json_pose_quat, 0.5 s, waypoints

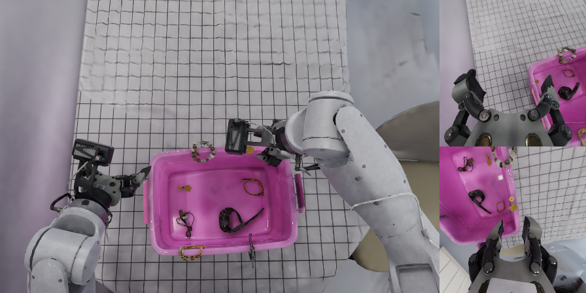R 507 -84 239, 6 30 -95, 100 -9 4, 41. L 455 234 244, 79 -14 -60, -17 -99 0, 121. Camera 317 36 996, 24 -3 -97, 5 -100 4
{"right": {"position": [0.507, -0.084, 0.239], "rotation": [0.090, -0.726, -0.669, -0.127], "gripper": 0.041}, "left": {"position": [0.455, 0.234, 0.244], "rotation": [0.039, 0.890, -0.076, 0.447], "gripper": 0.121}}

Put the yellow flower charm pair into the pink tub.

{"right": {"position": [0.514, -0.064, 0.240], "rotation": [0.092, -0.686, -0.717, -0.086], "gripper": 0.040}}
